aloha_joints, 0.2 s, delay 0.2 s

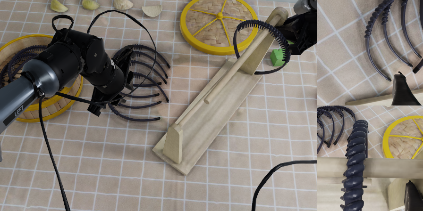R joints -4 126 -118 50 66 -77, 544 -187 194, 42 67 -62, 86 -51 2, 11. L joints -20 107 -84 -8 52 -81, 406 124 105, 26 -21 -94, 85 -40 33, 23. Camera 6 0 753, 50 6 -86, 12 -99 0
[-0.342, 1.863, -1.472, -0.133, 0.908, -1.408, 0.23, -0.073, 2.200, -2.065, 0.870, 1.157, -1.342, 0.11]

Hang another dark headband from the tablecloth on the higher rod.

[-0.316, 1.948, -1.583, -0.161, 1.100, -1.582, 0.24, -0.073, 2.200, -2.065, 0.870, 1.157, -1.342, 0.06]
